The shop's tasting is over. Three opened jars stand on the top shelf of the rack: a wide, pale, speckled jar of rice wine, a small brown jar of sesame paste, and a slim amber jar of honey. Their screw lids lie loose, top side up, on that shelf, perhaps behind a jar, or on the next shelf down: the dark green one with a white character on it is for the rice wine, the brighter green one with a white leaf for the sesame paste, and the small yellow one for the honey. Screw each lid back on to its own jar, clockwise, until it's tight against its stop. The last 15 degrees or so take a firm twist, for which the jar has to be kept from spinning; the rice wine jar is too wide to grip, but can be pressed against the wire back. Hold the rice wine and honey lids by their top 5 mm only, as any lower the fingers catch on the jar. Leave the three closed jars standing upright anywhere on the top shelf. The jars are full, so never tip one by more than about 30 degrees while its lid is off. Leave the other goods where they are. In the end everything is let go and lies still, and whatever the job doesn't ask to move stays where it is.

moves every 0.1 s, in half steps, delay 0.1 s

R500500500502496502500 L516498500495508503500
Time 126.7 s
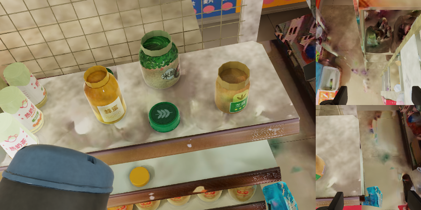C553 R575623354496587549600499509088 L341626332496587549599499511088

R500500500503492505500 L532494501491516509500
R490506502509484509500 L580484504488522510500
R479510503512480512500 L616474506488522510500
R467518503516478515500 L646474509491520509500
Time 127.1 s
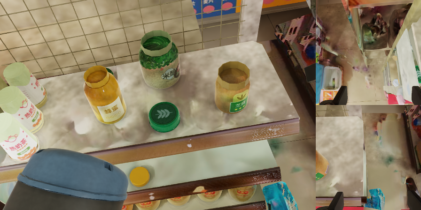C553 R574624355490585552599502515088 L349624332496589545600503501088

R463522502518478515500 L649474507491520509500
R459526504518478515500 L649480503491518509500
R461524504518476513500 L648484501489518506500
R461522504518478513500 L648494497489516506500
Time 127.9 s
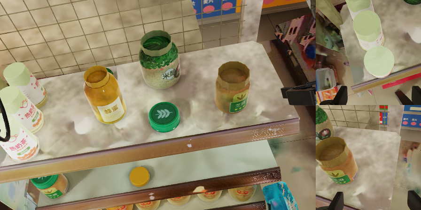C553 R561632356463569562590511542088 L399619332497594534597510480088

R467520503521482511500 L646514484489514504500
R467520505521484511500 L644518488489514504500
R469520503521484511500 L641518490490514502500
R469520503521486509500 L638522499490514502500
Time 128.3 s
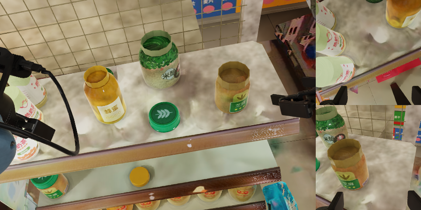C553 R554636357449556565583511554088 L429622330497596527594511469088

R469520503519486507500 L637526505490514502500
R469518503519488507500 L632532523490514502500
R469518503519488509500 L630536534488514502500
R471518504519490509500 L623542556486514502500
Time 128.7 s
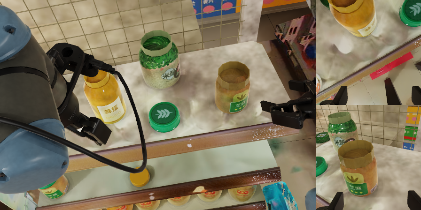C553 R548639357441545567578508562088 L453627332499598521591510460088

R471518504517490507500 L617544567486514502500
R473516502517492507500 L604548585486512502500
R475514502517492507500 L599550594488512500500
R484510501517492507500 L588550599486512500500
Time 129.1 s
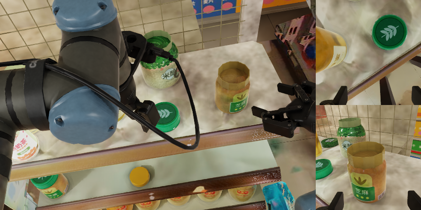C553 R544642358435534568574505567088 L474636344499599512587507452088

R490506500517492507500 L585550594486514500500
R496502499514494504500 L559534564484514500500
R498502500510496504500 L535520536486514500500
L511504510490508498500
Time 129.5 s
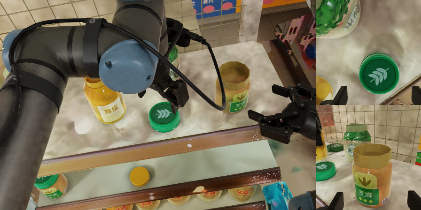C553 R542643358431525568571501571088 L487643359500600503583502444088

L505502505
hold
hold
hold
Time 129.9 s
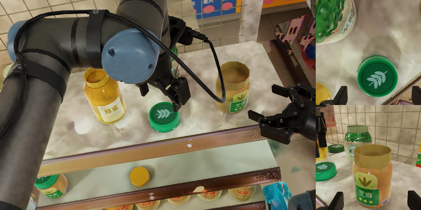C553 R542643358431524568570500571088 L488644360500600500582500442088

R490502511 L500512498500502500500
R479506519 L498526498500504500500
R460512536 L499544496
R450514545 L499550496502504500500
R448516549 L501550496
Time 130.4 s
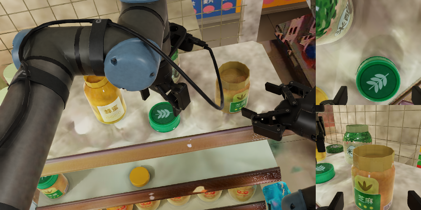C553 R537644362431524568570500571088 L488649359500600500581500441088

R452514545 L501542496
R462512537 L500530498
R469510532 L500522498
R479508521 L500512500
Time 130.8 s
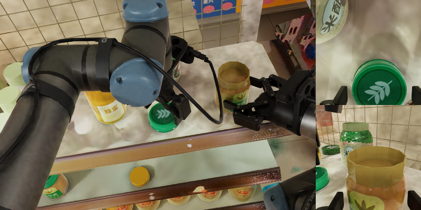C553 R529647369431524568570500571088 L488656359500600500580500440088

R481506517 L500508500
R491502509500500500473 L500504500498502500477
R495500505498500500473 L500502498498502500477
R500498500500500500474 L500502498500500500478
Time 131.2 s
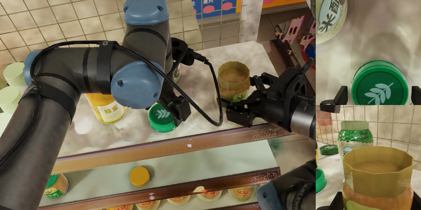C553 R527648372431524568570500571083 L488657359500600500580500440082

R500498500500500500480 L500500500500500500488
R500498500500500500480 L500490500500500500488
R498500500500500500480 L500480500500504500488
L515446506500516500490
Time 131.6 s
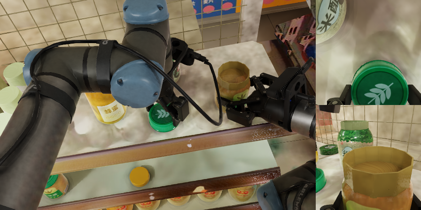C553 R527648372431525568570500571081 L488657359500600500580500439077

L531418511500528500490
L558392519500538500490
L572392521500536500490
L588392522500542500490
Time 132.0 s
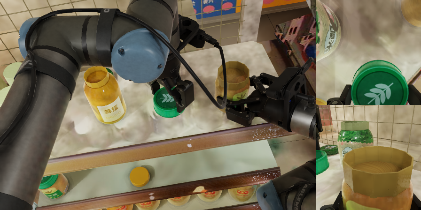C553 R527648372431524568570500571081 L494642361500600500568500427077

L590398518500548500490
L607426517500556500490
L621452519500558500490
L626490524500550502490
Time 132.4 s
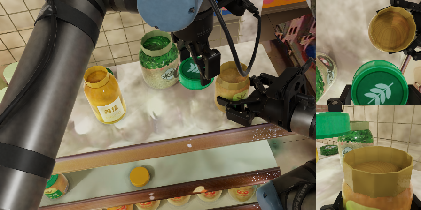C553 R527648372431524568570500571081 L511625365501600500543500410077

L619510529500542502490
L574524520500528500490
L535520509500520500490
L502512500500508500490
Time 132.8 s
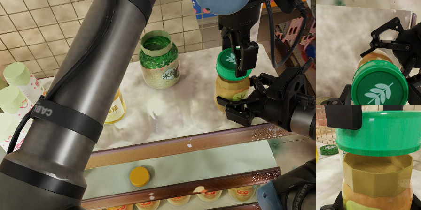C553 R527648372431524568570500571081 L529626369500600500520500402077

hold
hold
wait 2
L500508500
L498514502
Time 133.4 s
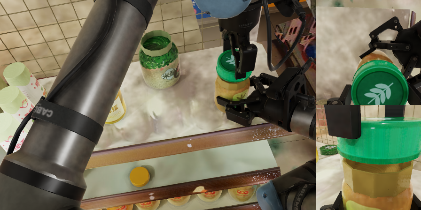C553 R527648372431524568570500571081 L529627369500600500518500402077

L498524500
L498526500
L498528500
L498526500
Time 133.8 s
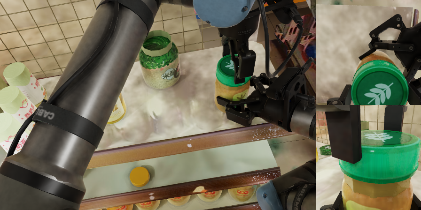C553 R527648372431524568570500571081 L529632369500600500518500402077

L498518500
L498512500
L500504500
L500504500
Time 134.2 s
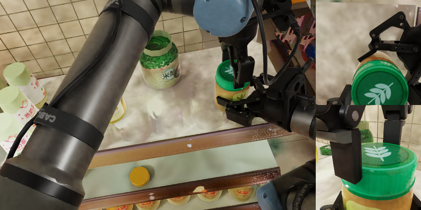C553 R527648372431524568570500571081 L529635369500600500518500402077

L500502500500522498490
L500502500500544498490
L500500500500578500490
L498500500500596500490
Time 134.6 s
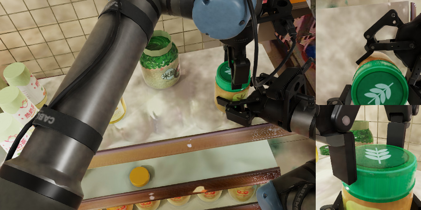C553 R527648372431524568570500571081 L529636369500600500500500400077

L498500500500612500490
L500500498500612500490
L500500498500612500490
L500500498500610500490
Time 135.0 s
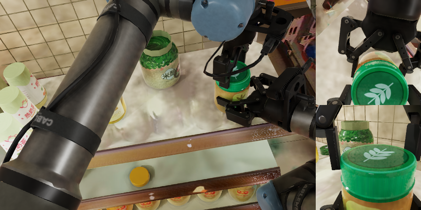C553 R526648372431524568570500571081 L529636369500600500438500422077

L498500498500594500490
L498500498500578500490
L498500498498558500490
L498500498498552500490
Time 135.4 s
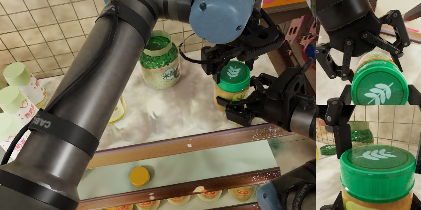C553 R526648372431524568570500571081 L529636369500600501407500463077

L498500498498540500490
L498500498500536500490
L498498498500518502490
L498498498500508502490
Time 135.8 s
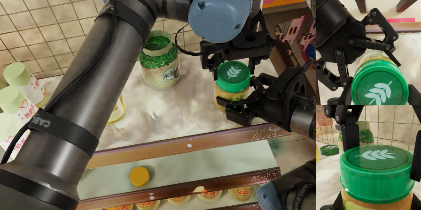C553 R526648372431524568570500571081 L530636369501600500400501493076

L498498500
L498500500
hold
R502500502500502500514 L498500500500500500514
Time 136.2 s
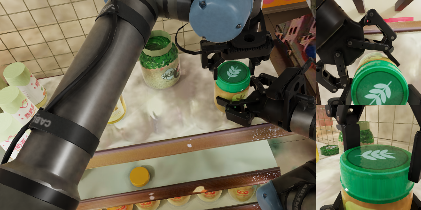C553 R526648372431524568570500571081 L530636369500600500400500494076

R502500502500502500507 L498500500500500500512
R509498495500502500507 L498490500500502500512
R514496486 L498478500500502500505
R531492468 L464462511500512500500
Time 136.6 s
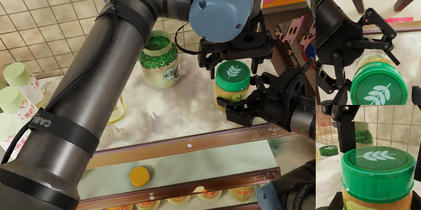C553 R527647372431524569571500571088 L529636369500600500400500495088

R543488458498502500500 L430458521500518500500
R546468454496508501500 L390460533500524500500
R537450459494512501500 L379466536500520498500
R512412476491516503500 L369472536500522498500
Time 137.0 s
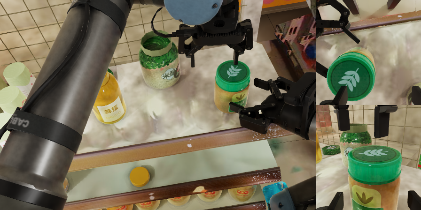C553 R534643365433525570572501569088 L516628373500600500400500506088

R490388488492518501500 L369474532500522500500
R456390499494518501500 L370474528500526500500
R438416498496518501500 L368472528500528500500
R415456499496518501500 L368486528500528498500
